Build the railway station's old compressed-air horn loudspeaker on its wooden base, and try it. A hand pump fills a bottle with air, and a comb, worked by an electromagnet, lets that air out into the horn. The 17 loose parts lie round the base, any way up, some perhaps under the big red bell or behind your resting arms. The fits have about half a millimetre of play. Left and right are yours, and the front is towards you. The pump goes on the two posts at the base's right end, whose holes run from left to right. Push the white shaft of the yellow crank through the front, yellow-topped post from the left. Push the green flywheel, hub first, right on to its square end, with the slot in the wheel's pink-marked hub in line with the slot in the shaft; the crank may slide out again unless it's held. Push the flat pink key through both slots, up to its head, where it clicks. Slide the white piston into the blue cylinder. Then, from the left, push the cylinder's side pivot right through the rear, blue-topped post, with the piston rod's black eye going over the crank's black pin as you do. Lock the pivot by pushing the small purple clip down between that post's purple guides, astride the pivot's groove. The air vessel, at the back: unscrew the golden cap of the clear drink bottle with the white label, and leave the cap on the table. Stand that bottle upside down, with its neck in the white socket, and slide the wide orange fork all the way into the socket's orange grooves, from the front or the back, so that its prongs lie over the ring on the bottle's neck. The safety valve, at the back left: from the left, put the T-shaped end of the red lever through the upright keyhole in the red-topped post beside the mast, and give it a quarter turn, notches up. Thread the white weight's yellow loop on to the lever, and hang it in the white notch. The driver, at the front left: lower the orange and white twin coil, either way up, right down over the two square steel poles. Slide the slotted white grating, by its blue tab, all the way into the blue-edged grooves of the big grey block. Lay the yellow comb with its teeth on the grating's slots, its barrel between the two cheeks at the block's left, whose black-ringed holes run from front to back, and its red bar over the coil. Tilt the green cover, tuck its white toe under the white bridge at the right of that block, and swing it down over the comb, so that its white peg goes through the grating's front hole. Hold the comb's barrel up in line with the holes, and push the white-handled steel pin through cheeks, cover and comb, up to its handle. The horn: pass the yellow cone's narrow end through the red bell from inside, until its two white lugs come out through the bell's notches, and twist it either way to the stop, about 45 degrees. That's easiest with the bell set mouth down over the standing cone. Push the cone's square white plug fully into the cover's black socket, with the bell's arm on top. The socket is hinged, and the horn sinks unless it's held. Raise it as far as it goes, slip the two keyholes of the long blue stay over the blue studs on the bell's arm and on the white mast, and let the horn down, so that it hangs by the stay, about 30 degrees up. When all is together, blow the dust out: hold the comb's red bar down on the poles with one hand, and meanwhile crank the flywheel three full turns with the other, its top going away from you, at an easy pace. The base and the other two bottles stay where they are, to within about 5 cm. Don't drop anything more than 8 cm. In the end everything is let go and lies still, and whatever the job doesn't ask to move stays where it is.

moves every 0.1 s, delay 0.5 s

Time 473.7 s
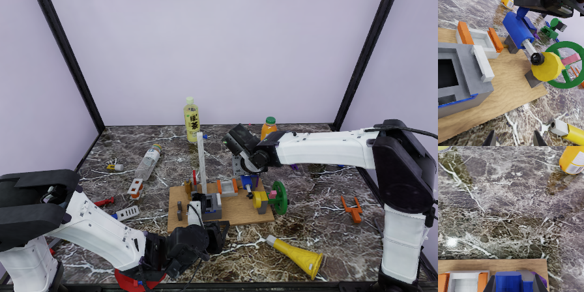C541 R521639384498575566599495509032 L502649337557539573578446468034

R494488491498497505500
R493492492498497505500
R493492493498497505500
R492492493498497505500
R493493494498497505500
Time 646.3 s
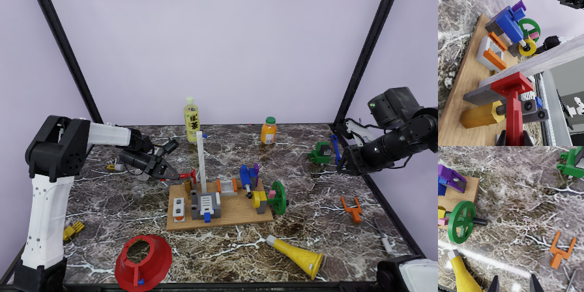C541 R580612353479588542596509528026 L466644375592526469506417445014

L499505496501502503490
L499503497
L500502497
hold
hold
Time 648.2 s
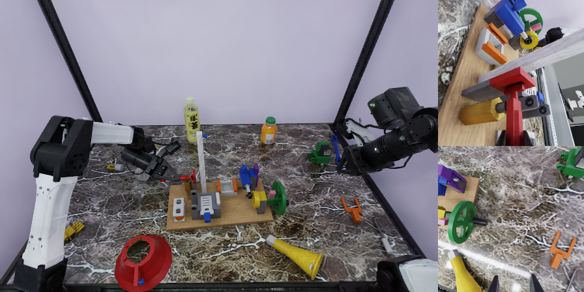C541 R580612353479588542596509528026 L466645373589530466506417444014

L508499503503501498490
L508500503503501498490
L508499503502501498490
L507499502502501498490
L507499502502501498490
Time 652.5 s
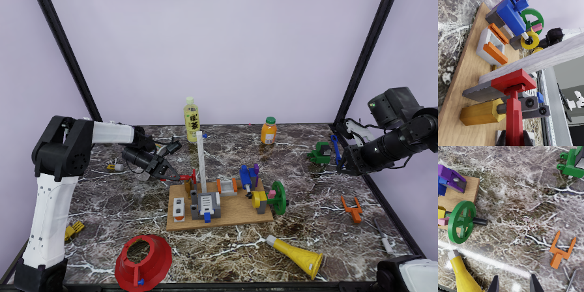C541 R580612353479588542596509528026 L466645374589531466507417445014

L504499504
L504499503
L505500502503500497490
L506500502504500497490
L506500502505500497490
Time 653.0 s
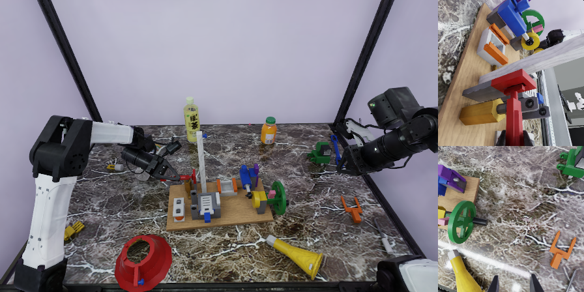C541 R580612353479588542596509528026 L466645374589531466508416446014

L506500502505501497490
L506500502505501497490
L506500502505500497490
L506500502505500497490
L506500502505500497490
L506500502505501497490
L506500502506501498490
L506500502506501498490
L506500502505500498490
L506500502505501498490
L506500502505501498490
L506500502506501498490
L506500502506501498490
L506500502506501498490
L506498502506501497490
L507495502507501497490
L507496500506501497490
L507497499506501498490
L507499499505501498490
L507501499505501498490
L506502501504501498490
L504502504504500498490
L504502505505500498490
L505501506505500498490
L504499506506500497490
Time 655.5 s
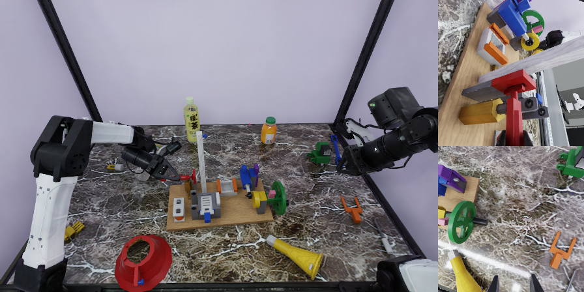C541 R580612353479588542596509528026 L466645374589530466509415447014

L504497506506500497490
L506496504506500497490
L507496501506501497490
L507497502506501498490
L507499502505501498490
L507499502505501498490
L507499502505501498490
L507499502505501498490
L507499502505501498490
L507499502505501498490
L507499502505501498490
L507499502505501498490
L507499502505501498490
L507499502505501498490
L507499502505501498490
L507499502505501498490
L507499502505501498490
L507499502505501498490
L504499502505500498490
L501499503504500498490
L498500502503500499490
L496500501502500499490
L495500501
L494500501501500500490
L492500501500499500490
L492500502500499500490
L493500502501499499490
L495500501502499499490
L496500500502499499490
L497500500
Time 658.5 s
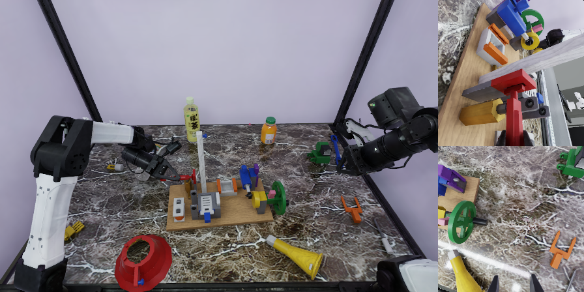C541 R580612353479588542596509528026 L466645374589530466508416446014

L498500500
L497500500
L497500500
L497500500
L497500500
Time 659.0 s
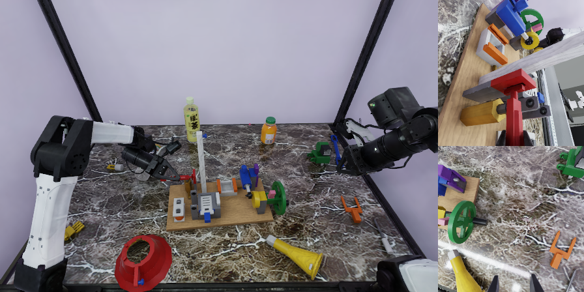C541 R580612353479588542596509528026 L466645374589530466507417444014

L497500500
L497500500
L497500500
L497500500
L497500500
L497500500
L497500500
L497500500
L497500500
L497500500
L497501500
L496500501
L495498503501498499490
L498499502
L500499501502499499490
L502499502
L503499502503500499490
L504500503503501498490
L506499503503501498490
L506499503503501498490
L506499503503501498490
L506499503503501498490
L506500503503501498490
L505499503503501498490
L506499503503501498490
L506499503503501498490
L506500503504501498490
L505500503504501498490
L506500503504501498490
L506500503504501498490
L506500503504501498490
L506500503504501498490
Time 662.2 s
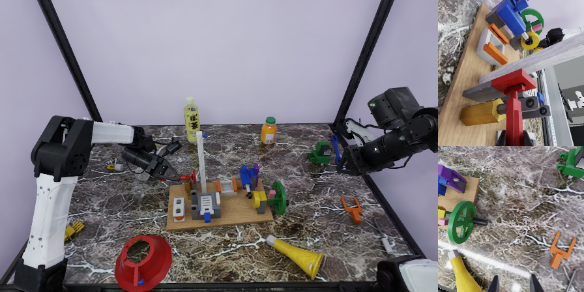C541 R580612353479588542596509528026 L466645374589530466507417445014

L503499503503500498490
L500499502503499498490
L498499501
L497500500502498499490
L498498501502499498490
L498497502503499498490
L501498502503500499490
L503498501503501499490
L504498501503501499490
L506498502503501499490
L506498502504501499490
L505498502504501499490
L505498502504501499490
L505498502504501499490
L506498502504501499490
L505499502504501499490
L505498502504501499490
L505498502504501499490
L505498502504501499490
L505498502504501499490
L505499502504501499490
L505498502504501499490
L506498502504501499490
L505498502504501499490
L505498502505501499490
L506498502506500500490
L506498502506500500490
L506499502506500500490
L506499502505500500490
L505499503504500500490
L503499504502500499490
L504499504501500499490
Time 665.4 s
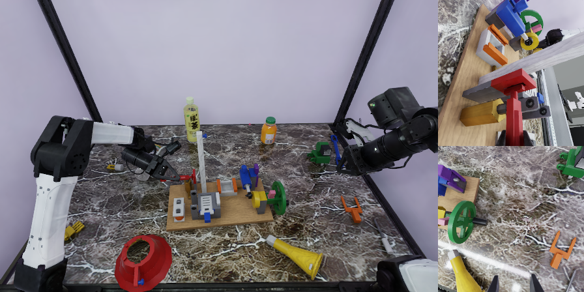C541 R580612353479588542596509528026 L466645374589530466507417445014

L504499504500500499490
L504499504
L504499504
L505499503502500499490
L506499502504501499490
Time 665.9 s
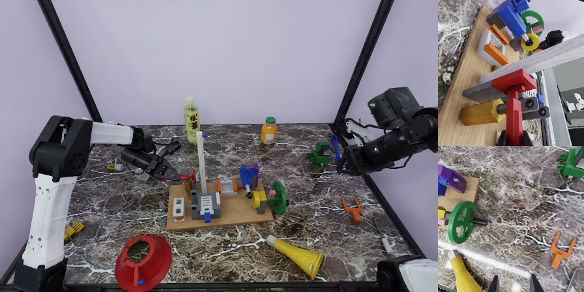C541 R580612353479588542596509528026 L466645374589530467508416446014

L506499502505501499490
L506499502505501499490
L506499502505501499490
L506499502505501499490
L506499502505501499490
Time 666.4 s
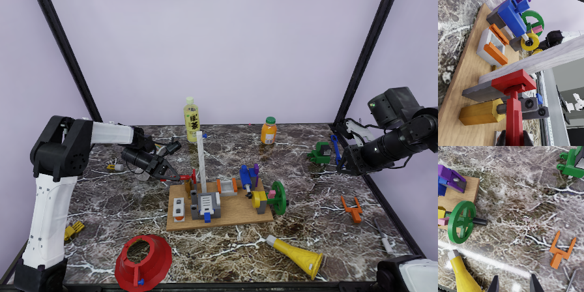C541 R580612353479588542596509528026 L466645374589530466508416447014

L506499502505501499490
L506499502505501499490
L506499502505501499490
L506499502505501499490
L506499502505501499490
L506499502505501499490
L506499502505501499490
L506499502505501499490
L506499502505501499490
L506499502505501499490
L506498502505501499490
L507496501506501498490
L507497500505501499490
L507498499505501499490
L507500499504501499490
L507501499504501499490
L506502501504501499490
L505503503504501499490
L504502505505500499490
L504501506505500499490
L504499506506500498490
L505498506506500498490
L506497503506501498490
L507496501506501498490
L507498501506501498490
L507500501505501499490
L507500501505501499490
L507500502505501499490
L507500502505501499490
L507500502505501499490
L507500502505501499490
L507500502505501498490
L507500502505501499490
L507500502505501499490
L507500501505501499490
L507500502505501498490
L507500502505501498490
L507500502505501499490
L507500502505501499490
L504500502505501499490
L501499502505500499490
L501499502505500499490
L499500501504499499490
L497500500504499499490
L498499501504499499490
L498498501504499499490
L498498501503499500490
L498498501503499500490
L498498501503499500490
L498498501503499500490
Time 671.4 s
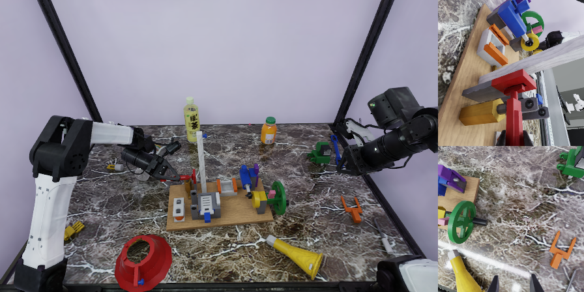C541 R580612353479588542596509528026 L466645374590529467508416447014

L498498501503499500490
L498498501503499500490
L498498501503499500490
L498498501503499500490
L498498501
L498498501
L498498501
L498497501
L498498501
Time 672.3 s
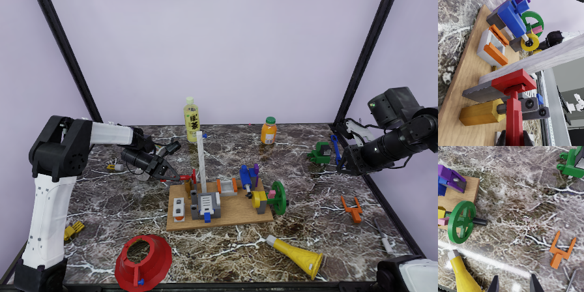C541 R580612353479588542596509528026 L466645374590529467508416446014

L498497502
L498496502503499500490
L498496502
L498496502
L498496502
L498496502
L498496502
L498496501
L498496501
L498496500
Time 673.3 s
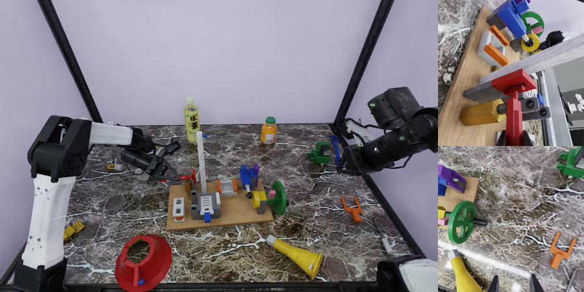C541 R580612353479588542596509528026 L466645374590530468508417445014

L498496500
L498497500
L499497500
L499497500
L500497499
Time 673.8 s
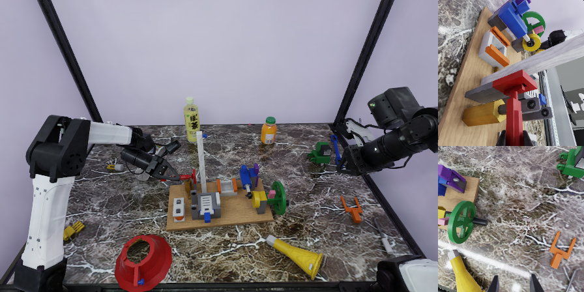C541 R580612353479588542596509528026 L466645374590531468508418443014

L500497499
L500498499
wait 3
L503500498
L505500498499502499490
L506500498
L506500500500502499490
L506501501
L506501501
L506501501
L506501501
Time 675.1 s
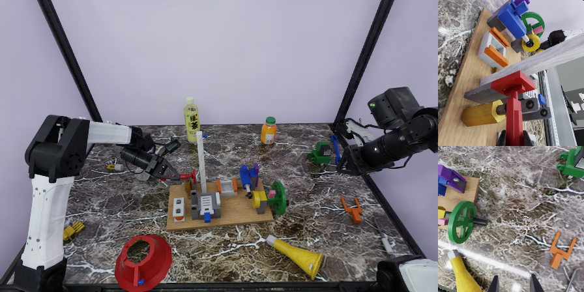C541 R580612353479588542596509528026 L466644374590531468508418443014

L507501501
L507501501
L506501501
L506501501
L506501501
L503500500
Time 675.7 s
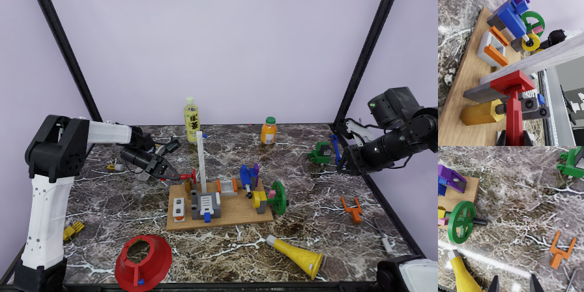C541 R580612353479588542596509528026 L466644374589532468509418443014

hold
hold
hold
L502499500499500499490
L505500501500500498490
